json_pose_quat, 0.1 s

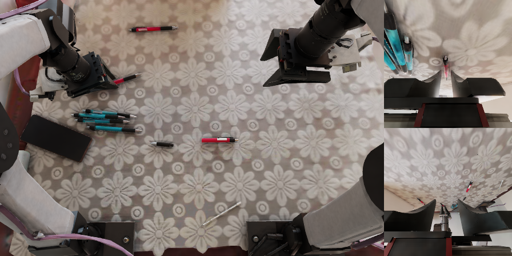R 350 -171 136, -2 12 -99, -100 0 2, 60. L 384 211 12, 2 -12 -99, 94 35 -2, 26. Camera 85 -1 609, 28 -1 -96, -1 -100 0
{"right": {"position": [0.350, -0.171, 0.136], "rotation": [0.033, -0.706, 0.706, 0.049], "gripper": 0.060}, "left": {"position": [0.384, 0.211, 0.012], "rotation": [0.042, 0.567, 0.822, -0.043], "gripper": 0.026}}

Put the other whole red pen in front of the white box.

{"right": {"rotation": [0.032, -0.706, 0.706, 0.049]}, "left": {"gripper": 0.000}}
